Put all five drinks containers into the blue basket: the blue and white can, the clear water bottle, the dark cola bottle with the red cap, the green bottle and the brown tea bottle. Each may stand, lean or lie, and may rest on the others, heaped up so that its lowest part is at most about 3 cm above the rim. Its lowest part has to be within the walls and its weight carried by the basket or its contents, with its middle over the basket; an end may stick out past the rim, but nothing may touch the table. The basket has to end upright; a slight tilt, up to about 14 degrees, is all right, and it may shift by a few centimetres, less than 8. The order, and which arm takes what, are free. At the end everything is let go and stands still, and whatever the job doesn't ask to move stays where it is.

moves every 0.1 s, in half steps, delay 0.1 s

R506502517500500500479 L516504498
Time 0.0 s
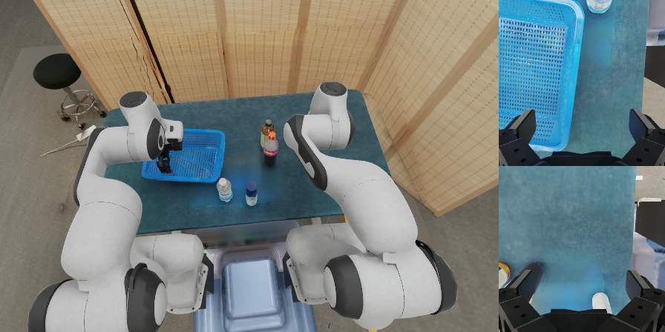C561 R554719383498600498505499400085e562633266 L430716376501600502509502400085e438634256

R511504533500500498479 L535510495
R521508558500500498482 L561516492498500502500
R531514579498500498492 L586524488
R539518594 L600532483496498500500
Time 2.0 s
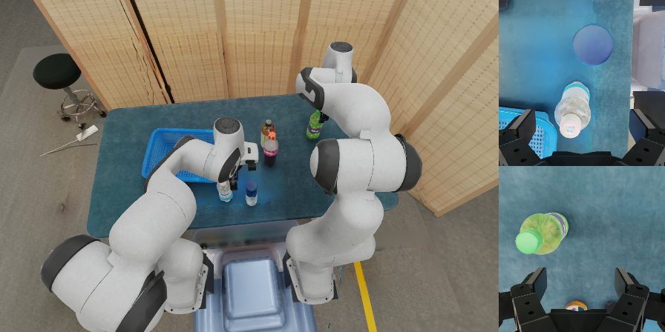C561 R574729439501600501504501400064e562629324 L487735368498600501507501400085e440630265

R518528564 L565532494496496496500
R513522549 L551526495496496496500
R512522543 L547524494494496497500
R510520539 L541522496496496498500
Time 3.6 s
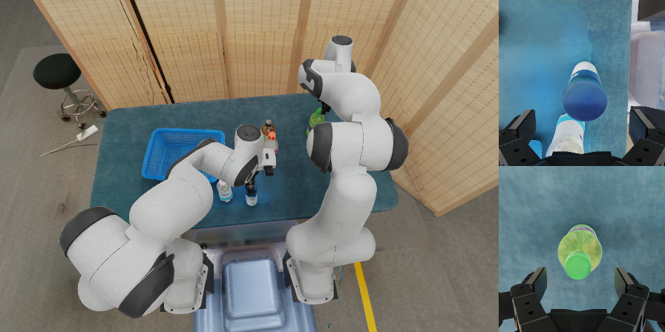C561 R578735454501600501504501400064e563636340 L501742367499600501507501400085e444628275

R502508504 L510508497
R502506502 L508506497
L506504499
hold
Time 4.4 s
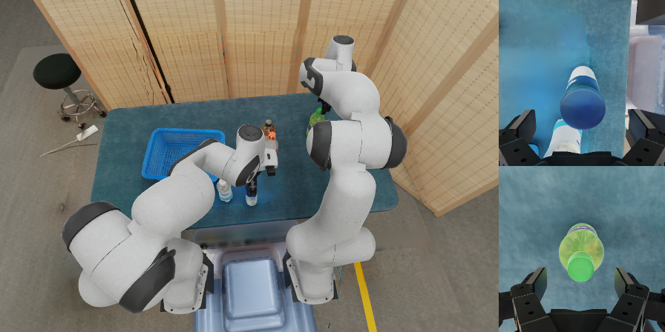C561 R579736455500600500505500400064e563637342 L503744366500600499509500400085e444627277

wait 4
R500510500 L498512500
R500520500 L498526500
R502534502 L498542500
R502546502 L494556499
R502548504 L492564499
R501546506 L492566501
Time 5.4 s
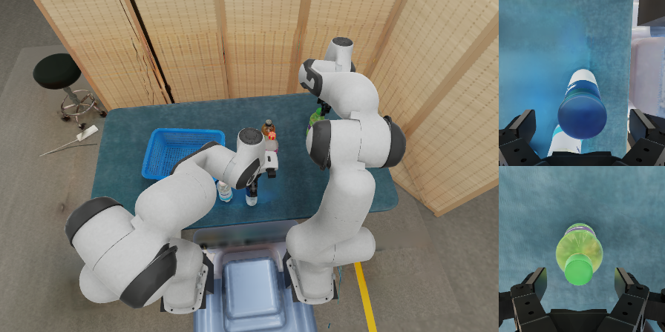C561 R579739454500600498505498400064e563637343 L503748366500600500508500400085e445627280

R501536506 L492558503
R501526506 L489550505
R501516506504500498460 L489538505
R501512506506500499460 L487528507
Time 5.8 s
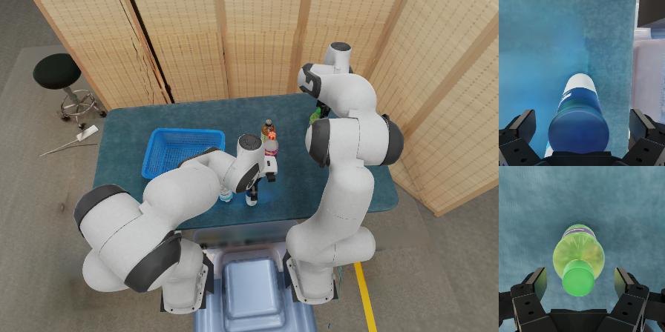C561 R579744454500600497505497400063e563639345 L504755365502600499509499400085e446627286

R501508506506500499460 L487518507502502504460
R501508506506500499460 L485514507502502504460
R502508504504500498460 L485510507504502504460
R502508504504500498467 L485508507504502504460
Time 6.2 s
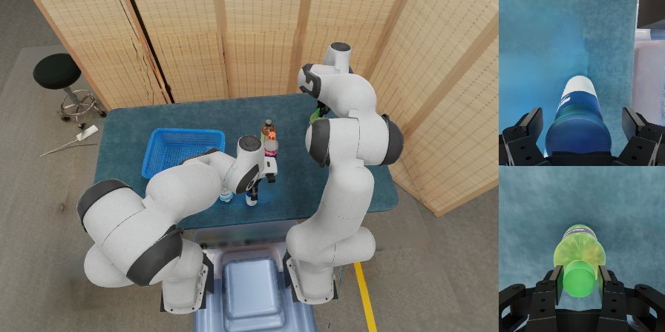C561 R579744454500600498505498400031e563639345 L504757366502600498509498400068e447627288

R500508502504500500472 L485508507503502506460
R500508502504500500472 L485508505501502506460
R500490500502500500472 L486492503502502504460
R500474500 L488478503500500504460
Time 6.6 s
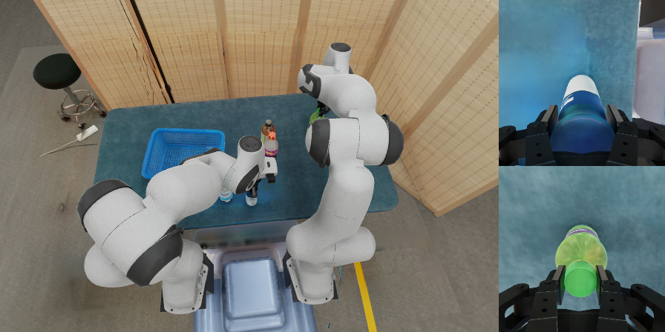C561 R579744455500600499505499400028e563639345 L504757366501600499509499400045e447627288

R500426500 L488438503500500504460
R500380500 L488400503
R492336495 L487364505
R493354493 L491380505
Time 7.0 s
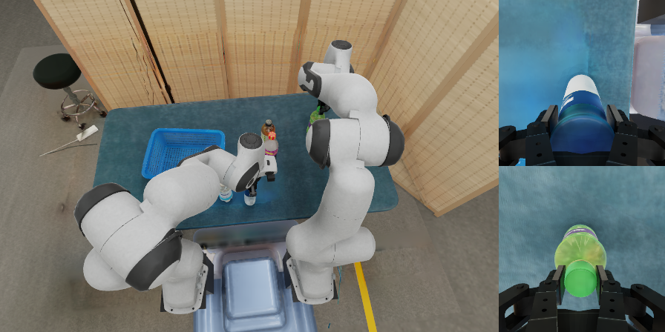C561 R579739455500600499505500400028e563638343 L503753366499600498510498401045e446627285

R487344487 L492374501
R472346479 L482374498500506496490
R456338474 L472364501498506496490
R437334470 L457360508498506496490
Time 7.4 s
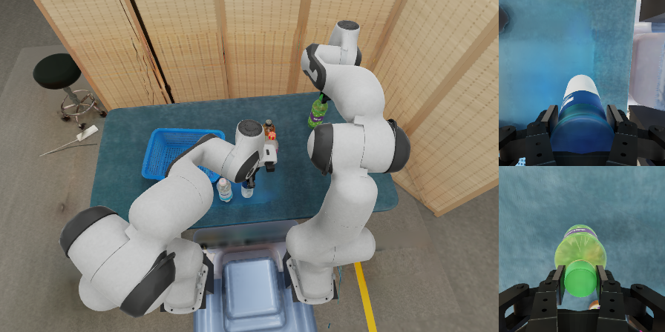C561 R577721455498600501506501400028e563634337 L500738368498600500511500401045e444628274

R448372473 L468392503498506496490
R445374469498504496490 L457396506500506496490
R466412475497504494490 L470428499498508498490
R484436480497504494490 L478446498498508498490
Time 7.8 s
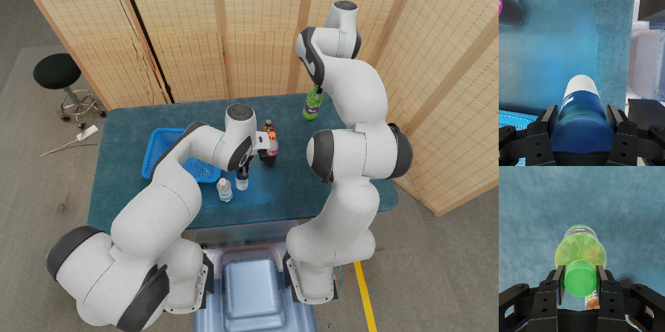C561 R568704452497600501507501400028e561632332 L495724371499600500512501401045e441630268

R497456486497504494490 L490462495498508498490
R505466488497506494490 L497472492498508498490
R507468489497506494490 L497474492498508498490
R507468489497506494490 L497474492498508498490
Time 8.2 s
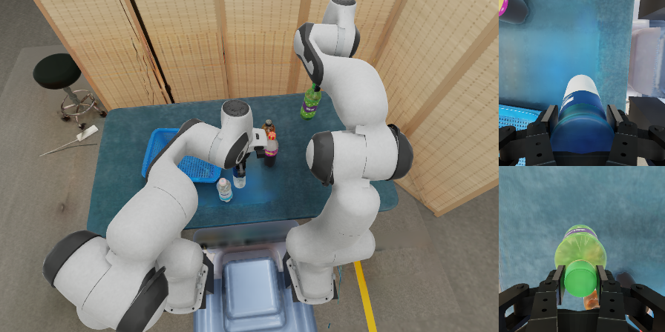C561 R566701451497600501507501400028e561631331 L493722371499600500511501401045e440630266

R505470490497504494490 L499474494
R501476494 L501480494
R498486496 L502488496
R496494498 L504498496
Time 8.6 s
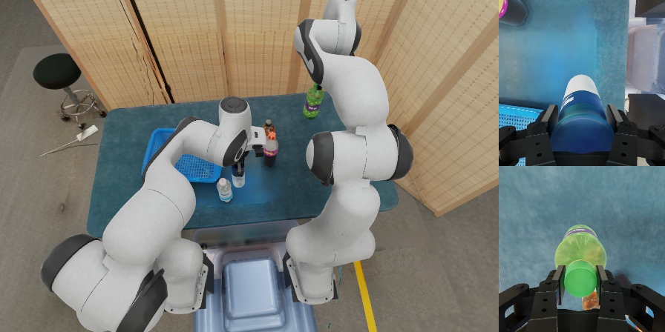C561 R567698450500600499504499400028e561631331 L492718371499600500508500400045e440630265

L504504496
R500504498 L504506496
R500504500 L504506498
R500504500 L502506498
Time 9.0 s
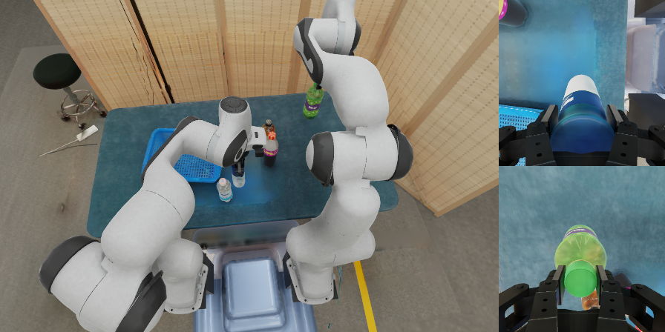C561 R567697450500600499504499400028e561631330 L492718370499600500508500400045e440631264

R500504500 L502506500
R500504500 L502506500
R500504500 L502506500
R500504500 L504504500
R500504500 L504502500
L504502500
hold
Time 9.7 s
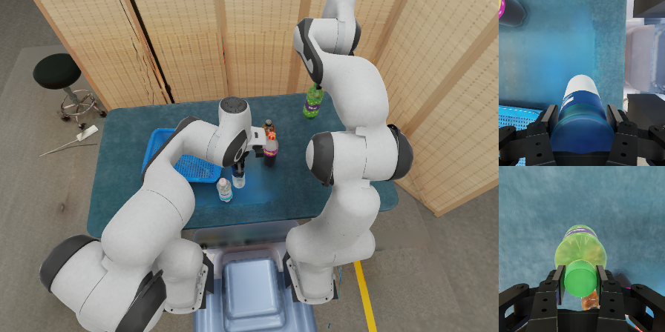C561 R567697450500600499504499400028e561631330 L492718370500600499508500400045e439631265

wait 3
L487486509
L475472514
L452458522
L431446528
L413446530
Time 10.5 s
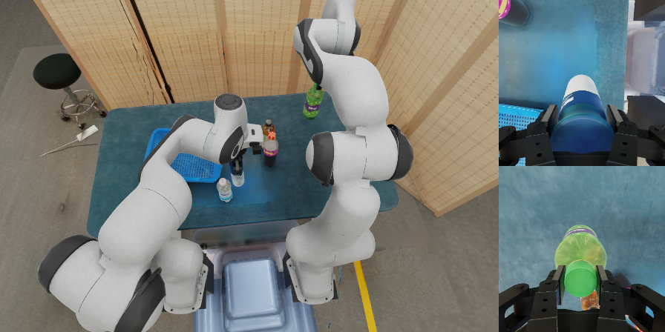C561 R567697450500600499504499400028e561631330 L490716372502600499509499400045e439630265

L401448531501502506490
L394458532501502508490
L395468530501502508490
L395476530501504508490
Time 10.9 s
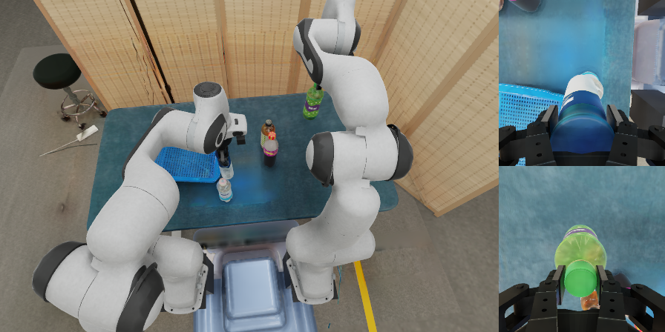C561 R567697450500600499504499400028e561631330 L478711377504600500510499401045e438631264

L395482530499504508490
L393484530499504508490
L393488530499504510490
L394490532499504510490
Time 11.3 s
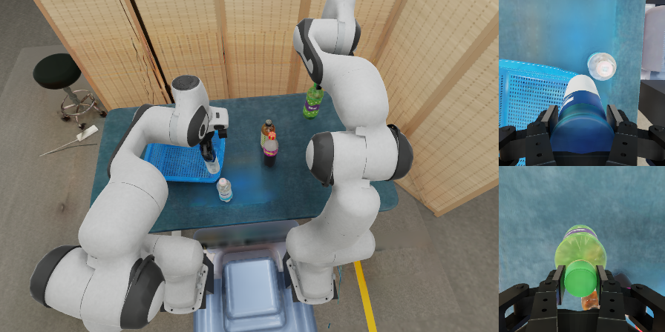C561 R567697450500600499504499400028e561631330 L464710382504600500510500401045e438630265

L396490534497504508490
L398490539497504508490
L398490541497504508490
L398490543499504508490
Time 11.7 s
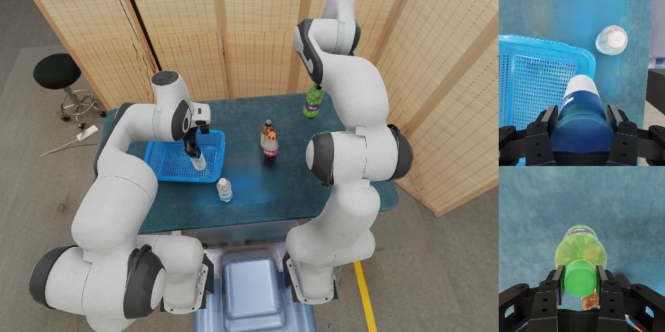C561 R567697450500600499504499400028e561631330 L450710386503600500510500401045e437630267

L397492545499504508490
L397492545499504508490
L395492546499504508490
L395490548499504508490
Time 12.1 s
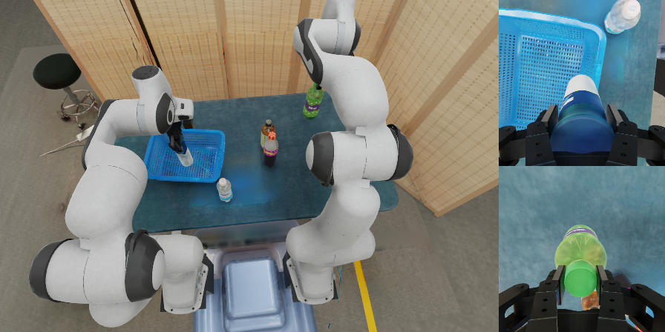C561 R567697450500600499504499400028e561631330 L437710391503600500510499401045e437628272

L395490548499504508490
L395492548499504508490
L395492548499504508490
L397504547499504506490
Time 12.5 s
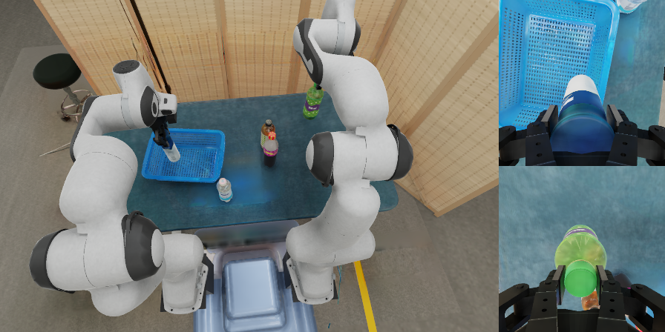C561 R567697450500600499504499400028e561631330 L423710396503600500511500401045e436627278

L399514547499506506490
L412538540499506508490
L425556533497506508490
L447574525497504508490
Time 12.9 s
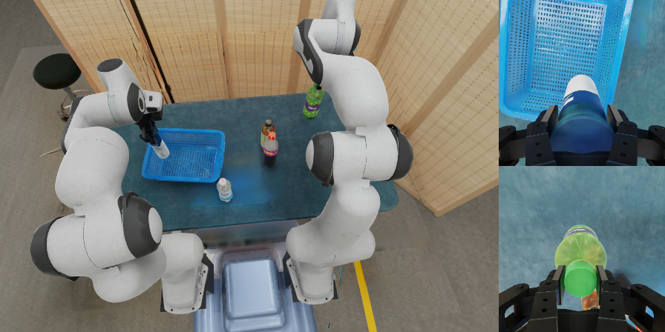C561 R567697450500600499504499400028e561631330 L411713401503600500511500401045e434626286

L464584517497504508490
L477590510499506508490
L482594502499506508490
L484592498499506506490
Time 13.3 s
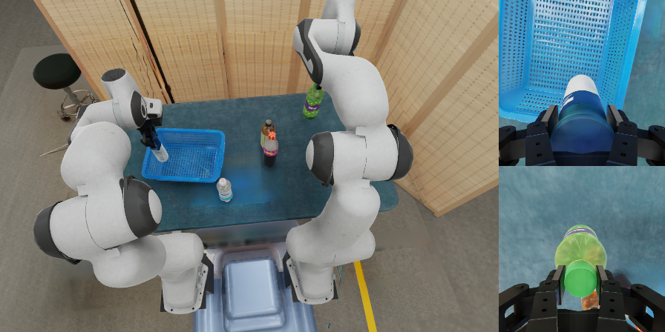C561 R567697450500600499505499400028e561631330 L407727404503600499511499401045e433626294

L484592497501506506490
L484586498501506506490
L486574499501504506490
L486562499500504504490
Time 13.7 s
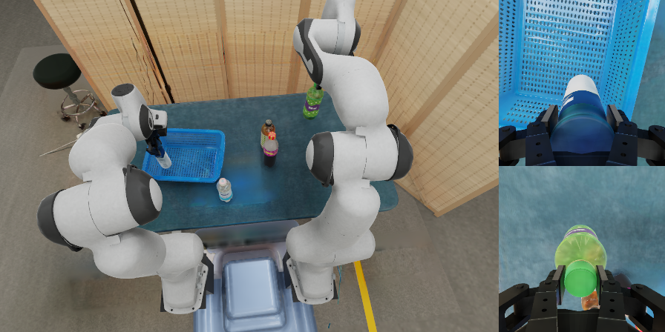C561 R567697450500600499505499400028e561631330 L407741404502600499511499401045e432626300

L488538501502504504490
L488528503502506504490
L488524503502506504490
L490522501502506504490
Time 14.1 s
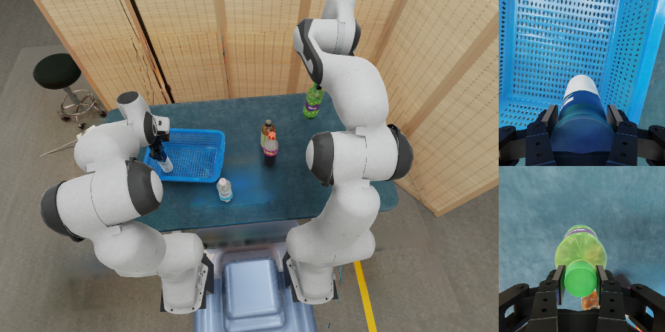C561 R567697450500600499505499400028e561631330 L407749404501600499511499401045e431627304

L490522501
L490520501
L490518501
L490518501
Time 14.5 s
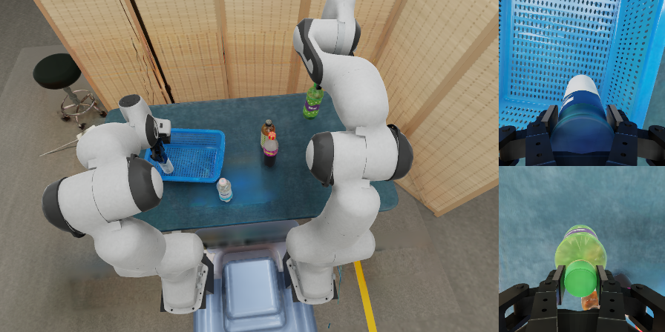C561 R567697450500600499505499400028e561631330 L406752404501600499511499401045e431627306

L490518501
L490512501
L492506501
L492502501
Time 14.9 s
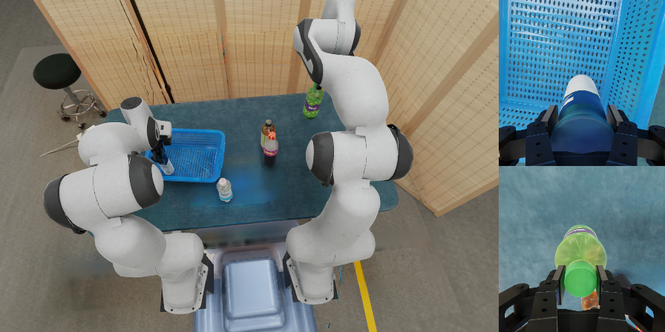C561 R567697450500600499505499400028e561631330 L406755404501600499510499401045e431627308

L492498501
L492498501
L492498501
L492498499
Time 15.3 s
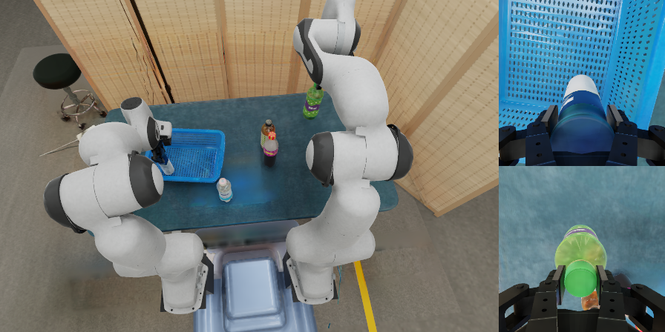C561 R567697450500600499505499400028e561631330 L406755404500600499510499400045e430627308

L492498499
L494498497
hold
hold
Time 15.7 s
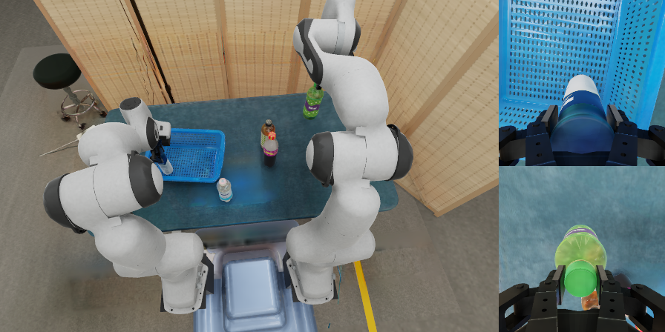C561 R567697450500600499505499400028e561631330 L405755404500600499508499400045e430627308

hold
hold
hold
hold
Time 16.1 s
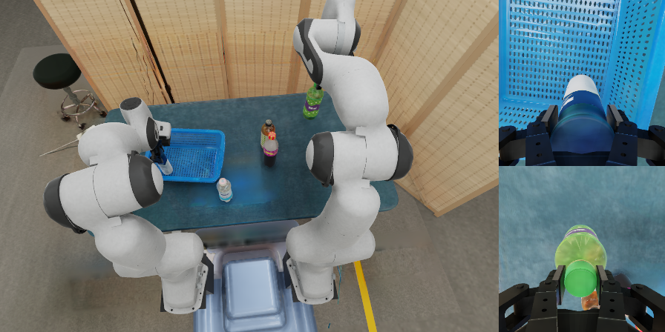C561 R567697450500600499505499400028e561631330 L405755404499600499508499400045e430627308

hold
hold
R490484495 L500502498500498500536
R481468492 L502504498500498500536
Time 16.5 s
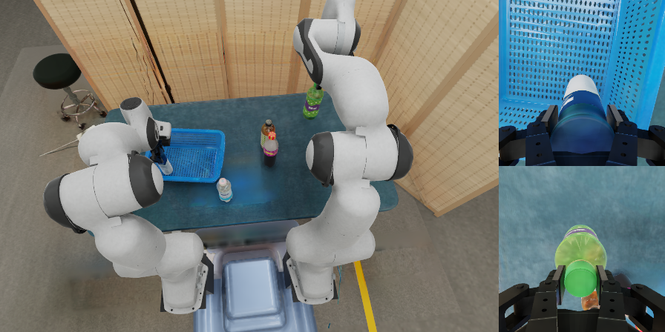C561 R567697450500600499505499400028e561631330 L405755404499600499508499400045e430627308

R456460482 L502504500500498500536
R435452470 L502506498500498500529
R416456458 L502492498500498500520
R406462449 L502480496498498498511
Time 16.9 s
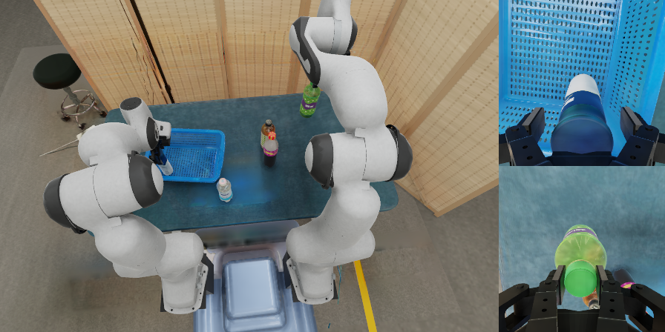C561 R561694450500600501506501400028e560631329 L405755404499600500508500400074e430627308

R407472445 L502454496
R409480443 L503434494
R413486442496506500490 L503420488
R417488440496506498490 L501414486
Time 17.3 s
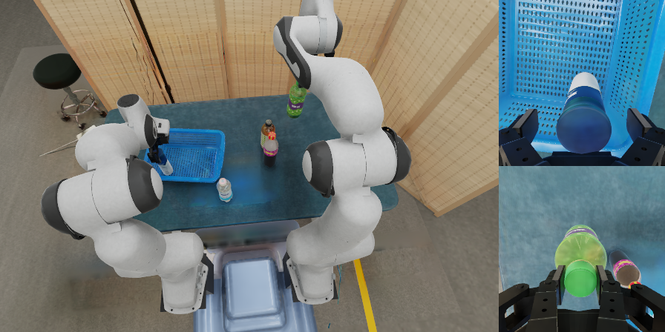C561 R546690445499600501507501400028e558629325 L405749405499600501508501400081e431627304

R417490440496506498490 L500426474
R417492440496504498490 L499438464
R417492440496504498490 L498458456
R417494440498506498490 L499472450
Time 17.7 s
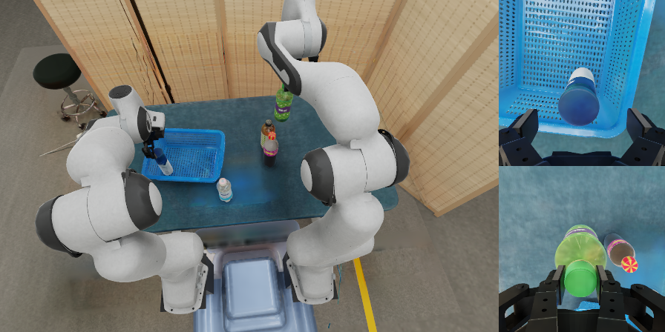C561 R533689440499600501507501400028e556628321 L404737402499600502508502400081e432626296

R417494442498506498490 L501486446
R419494442498506498490 L501494444
R419494444498506498490 L501498442496500500483
R419494446498506498490 L501498442496500498483
